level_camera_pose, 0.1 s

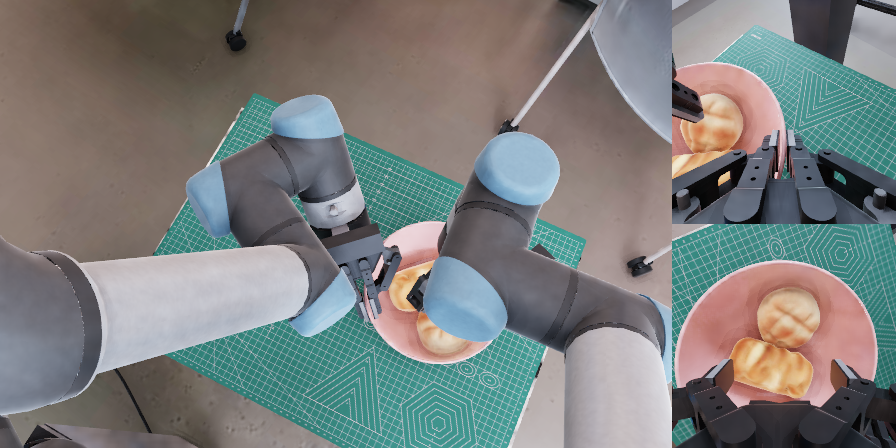R 147 829 210, -9 98 -15, -76 -17 -63, 85. L 44 860 188, 28 75 -60, -95 16 -25, 6. Camera 951, 0 94 34, 100 0 0
R537707302491598485424483437085 L511715297528575440405516475006

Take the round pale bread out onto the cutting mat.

R537707301493599485422485439085 L512715297528575440404516475000
